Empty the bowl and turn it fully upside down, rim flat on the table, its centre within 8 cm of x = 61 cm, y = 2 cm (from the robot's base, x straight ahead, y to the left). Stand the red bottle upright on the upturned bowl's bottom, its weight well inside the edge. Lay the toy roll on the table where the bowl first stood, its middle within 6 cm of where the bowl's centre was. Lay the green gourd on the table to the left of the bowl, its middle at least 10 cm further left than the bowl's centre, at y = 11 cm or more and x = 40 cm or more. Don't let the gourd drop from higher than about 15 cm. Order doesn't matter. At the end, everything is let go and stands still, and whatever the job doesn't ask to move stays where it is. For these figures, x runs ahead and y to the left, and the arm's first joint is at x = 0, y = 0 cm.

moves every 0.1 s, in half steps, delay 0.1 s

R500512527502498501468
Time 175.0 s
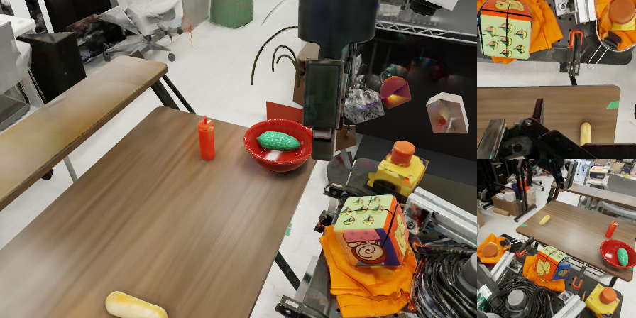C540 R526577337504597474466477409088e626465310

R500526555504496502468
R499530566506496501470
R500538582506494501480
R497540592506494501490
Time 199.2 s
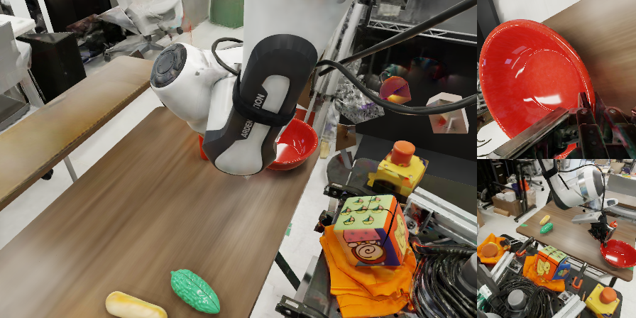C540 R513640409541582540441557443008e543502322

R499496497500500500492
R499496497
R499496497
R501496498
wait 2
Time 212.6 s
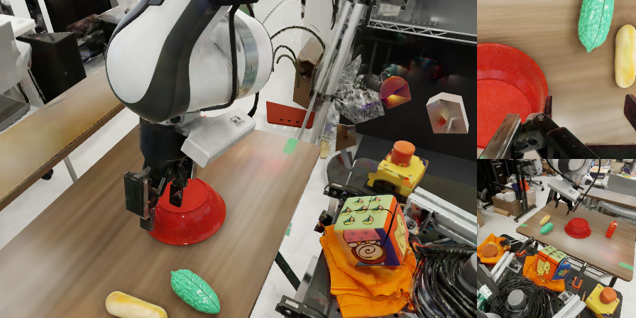C540 R470623351487597482456478413072e560484327

R491516431525486485500
R487530431522486486500
R482540438519488489500
R482544451516490490500
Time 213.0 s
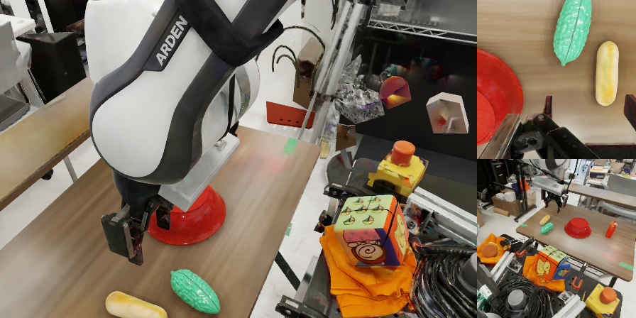C540 R468625338495600492462491408072e558484319

R482542464512492493500
R487532480510494494500
R490528488506496496500
R492524494
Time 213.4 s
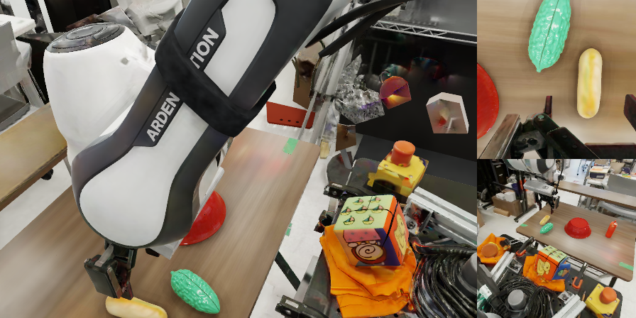C540 R466630330499600498466497406072e554488314

R494522495
R495522496
R496522494
R497522492
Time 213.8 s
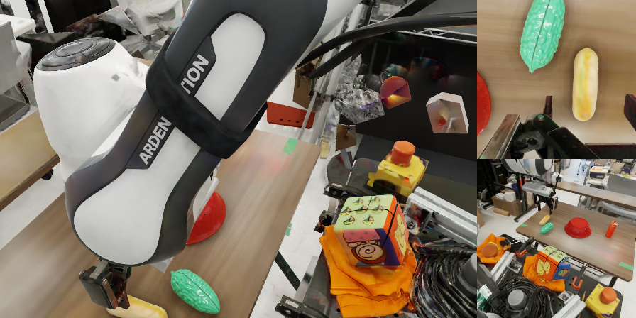C540 R464632329499600498466498406072e552490313

R496522489503500499500
R495520491
R498514495
R500510500
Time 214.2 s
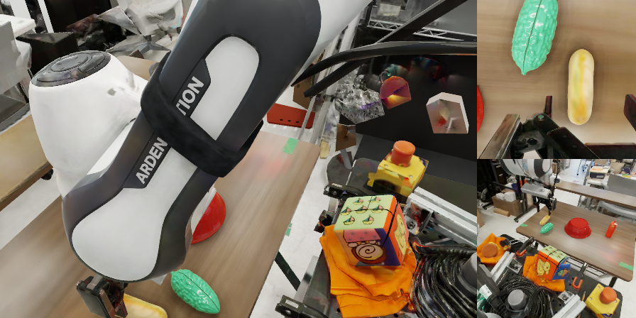C540 R464634327499600499466499406072e551491312

R503508504
R502506505
R502506505
R502506505
R503504504
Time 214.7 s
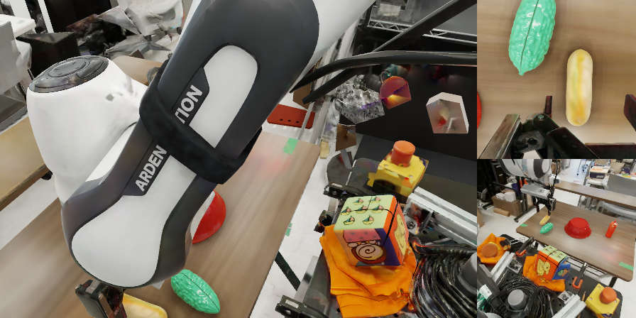C540 R464635327500600499466499406072e550492311

R501502503
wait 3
R496522503
R494544504
R491556505
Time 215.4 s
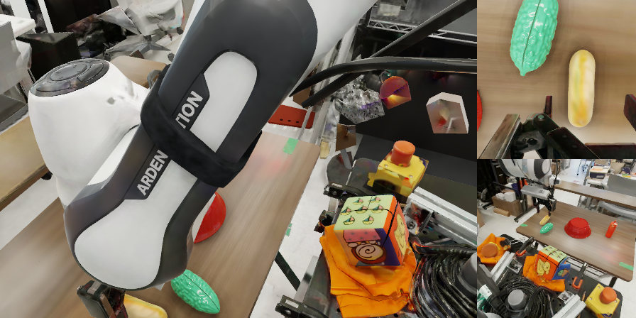C540 R464636327500600500466500406072e549493311

R490562502
R490556497
R492548494
R493530492
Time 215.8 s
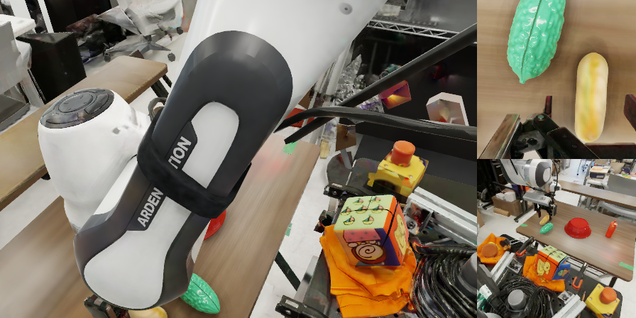C540 R463644329500600502466502406072e546498311

R494516490
R495506491
R495500491
R496500494496502500460
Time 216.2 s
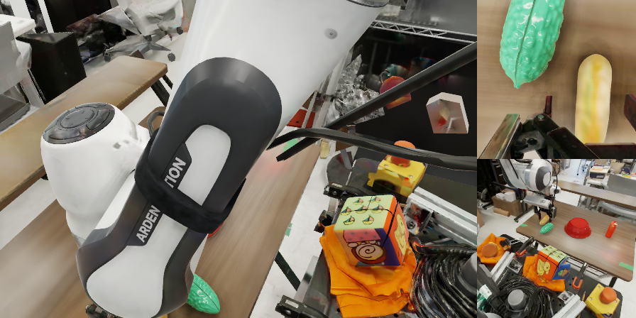C540 R463647328500600501466501406072e544500312

R500500496498502499460
R502500496498500499460
R504502497498500499460
R504502497498498499460
